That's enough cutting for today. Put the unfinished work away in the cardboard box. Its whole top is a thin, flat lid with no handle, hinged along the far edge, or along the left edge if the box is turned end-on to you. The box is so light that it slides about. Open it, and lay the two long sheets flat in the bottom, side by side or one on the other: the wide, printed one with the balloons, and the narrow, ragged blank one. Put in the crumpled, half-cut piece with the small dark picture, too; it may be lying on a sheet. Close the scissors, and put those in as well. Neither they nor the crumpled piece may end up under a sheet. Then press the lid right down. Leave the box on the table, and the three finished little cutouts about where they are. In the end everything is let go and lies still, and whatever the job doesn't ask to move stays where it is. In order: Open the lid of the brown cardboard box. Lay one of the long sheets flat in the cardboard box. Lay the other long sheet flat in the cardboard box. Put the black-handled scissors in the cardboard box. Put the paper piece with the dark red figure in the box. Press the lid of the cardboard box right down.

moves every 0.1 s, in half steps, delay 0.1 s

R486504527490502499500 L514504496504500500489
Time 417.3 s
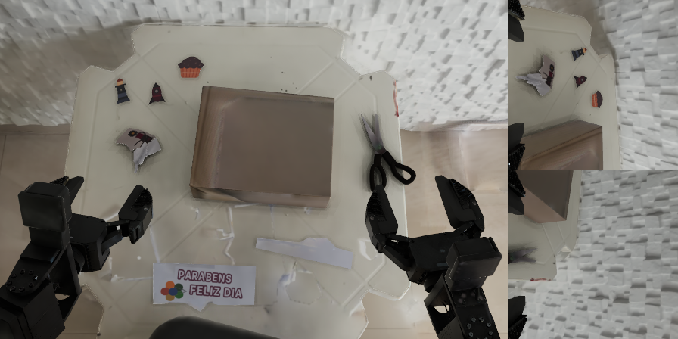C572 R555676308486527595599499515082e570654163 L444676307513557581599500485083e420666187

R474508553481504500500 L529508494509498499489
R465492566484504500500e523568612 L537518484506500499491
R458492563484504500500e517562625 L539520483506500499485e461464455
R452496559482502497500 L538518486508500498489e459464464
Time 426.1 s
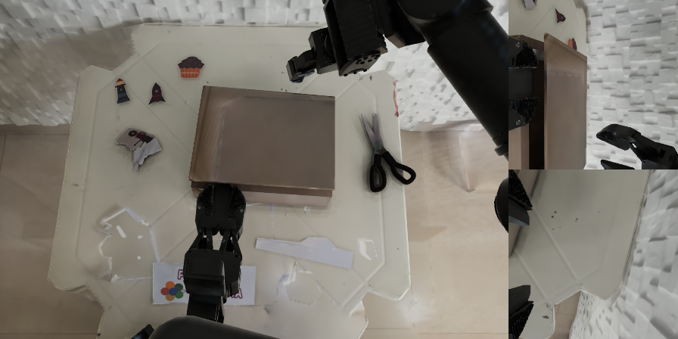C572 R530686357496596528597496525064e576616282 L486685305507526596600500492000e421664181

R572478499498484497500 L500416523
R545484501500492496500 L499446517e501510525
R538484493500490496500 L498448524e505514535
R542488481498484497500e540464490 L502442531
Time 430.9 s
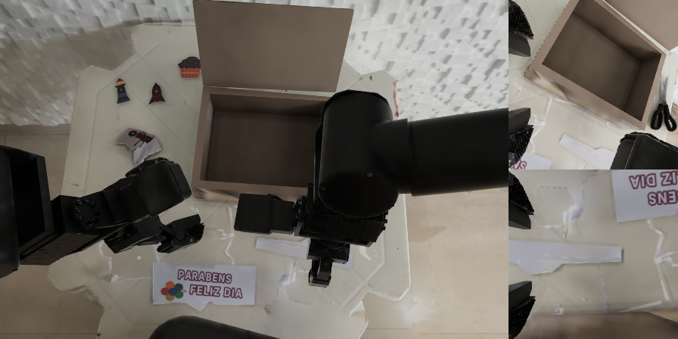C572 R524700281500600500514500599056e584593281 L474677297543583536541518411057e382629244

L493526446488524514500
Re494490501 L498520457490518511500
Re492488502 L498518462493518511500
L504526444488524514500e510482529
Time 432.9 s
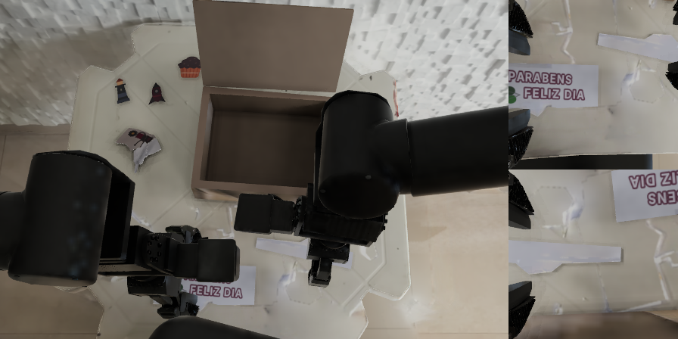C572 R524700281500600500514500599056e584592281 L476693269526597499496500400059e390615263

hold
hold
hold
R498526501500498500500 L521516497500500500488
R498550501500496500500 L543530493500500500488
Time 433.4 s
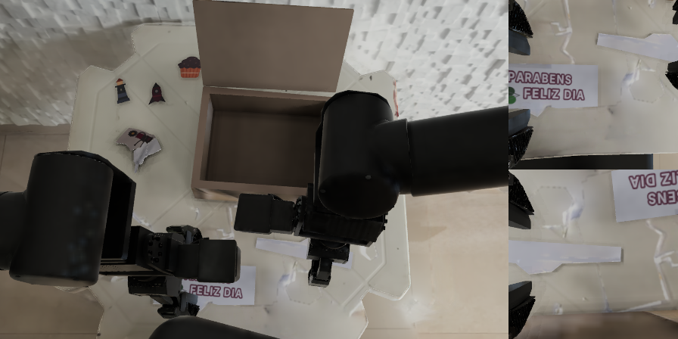C572 R523701282499600500513500599056e584592281 L477693270526597500496501400058e391616264

R501546495 L552540485497500499478
R502528496 L549540484497500499483e546512533
R501512502499500498463 L528544488497500499489e527496521
R500508500499500498463 L506544499
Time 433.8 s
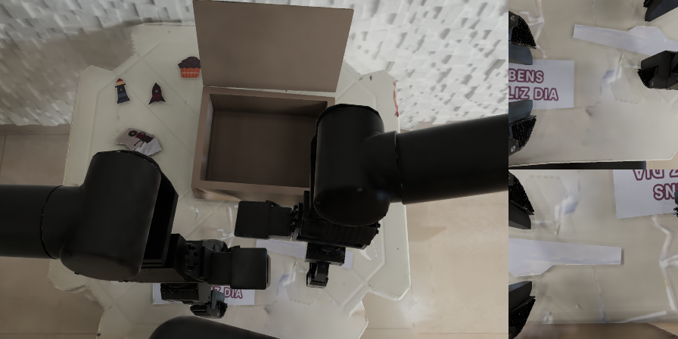C572 R523708282500600500512500599053e582596282 L486701268527596499497500400037e399621269

R501504502500502500471 L497528499
R501502497500502500482e503508498 L498510497
R502500499500502500482
R502500499500500500482
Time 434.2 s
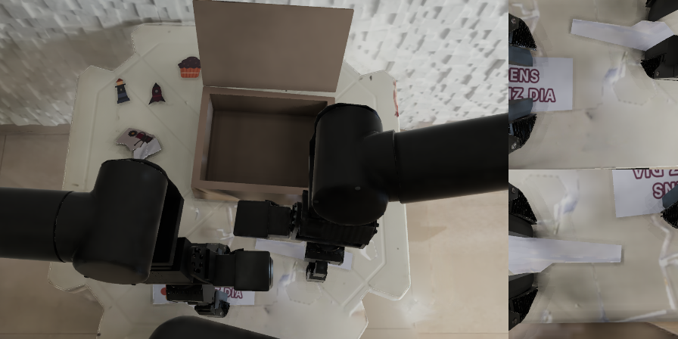C572 R523708282500600500512500599039e582597282 L486705268526597499496500400035e400621269

R502490499
R502478499
R502450503 Le504478511
R501432506 Le504472514
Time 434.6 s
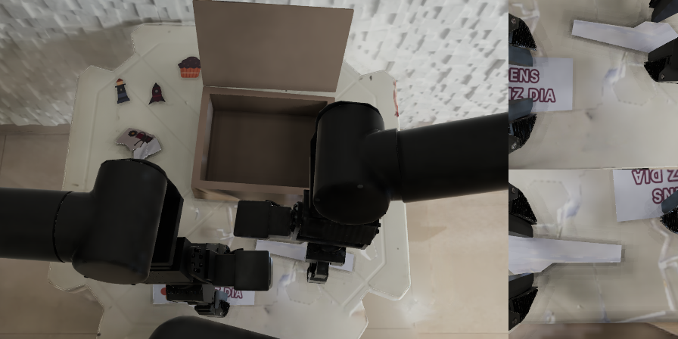C572 R524705281500600499512501599039e583595282 L486705268527596499496500400035e400620269

R498430508 L497500507
R499456505
R500464507
R502464503 Le504478511
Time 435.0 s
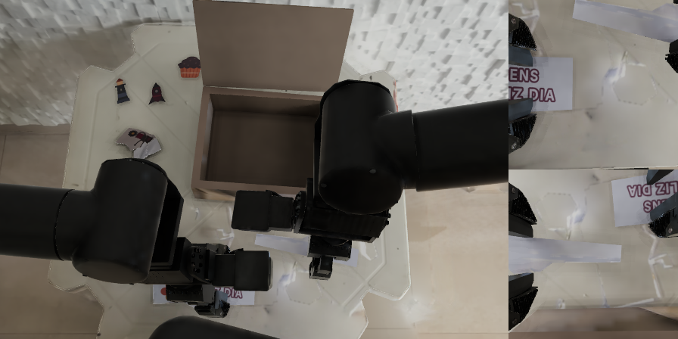C572 R523694281500600500512500599039e584588280 L486705268526597499496500400035e400618271

R500464504 Le504474511
R501472502
R501478502e497470495
R499482503e497470495
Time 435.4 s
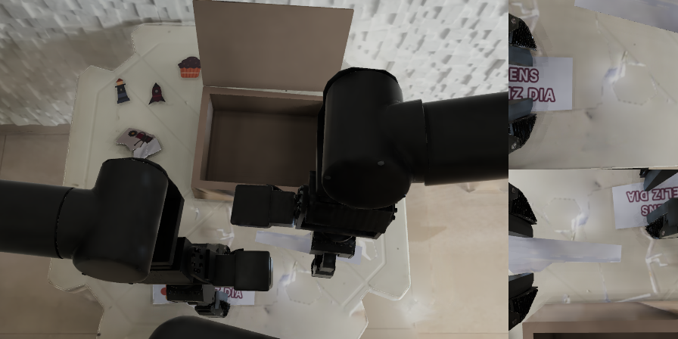C572 R523688282500600500512500599039e584583280 L486705268526596499496500400035e400615271

R502484503
R502484499
R502484499 Le504484507
R501484502 Le504484507
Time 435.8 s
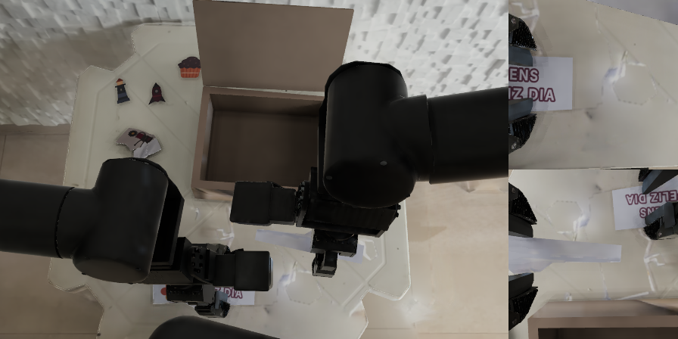C572 R523684282500600500512500599039e584579279 L486705268526596499497500400035e400615272

R501490502
R501496502e496488498
Re497490499
hold
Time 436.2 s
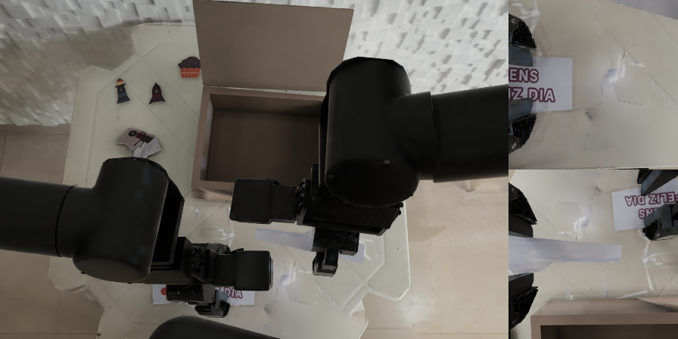C572 R523683282500600500512500599039e584578278 L486705268526596499496500400035e400613272

hold
hold
hold
hold
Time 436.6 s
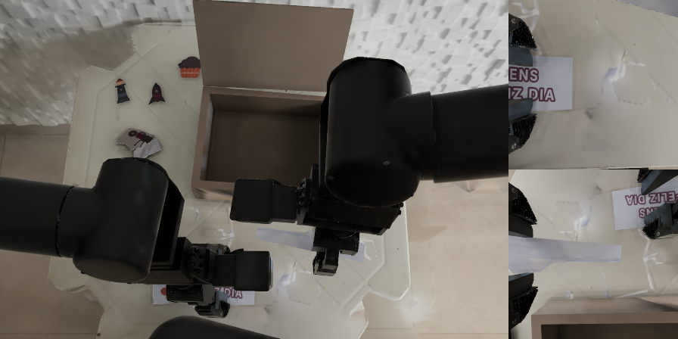C572 R524683282500600500512500599039e584577278 L486705268526596499496500400035e400613272

hold
R489500528500498500504 L500506500
R477500556500496500500 L499510498
R470498570500496500500 L500514496
R481500542 L500510496
